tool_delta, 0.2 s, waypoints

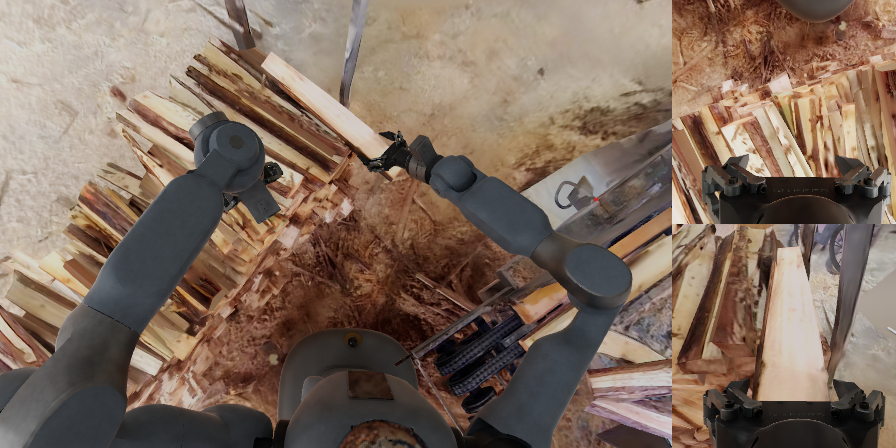R 92 1044 471, -59 60 53, 67 0 74, 90. L -173 807 256, -10 98 15, -82 0 -57, 94. Camera 1937, 0 97 23, 100 0 0

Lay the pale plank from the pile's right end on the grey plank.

R504499501500501500501 L500500500500500500501
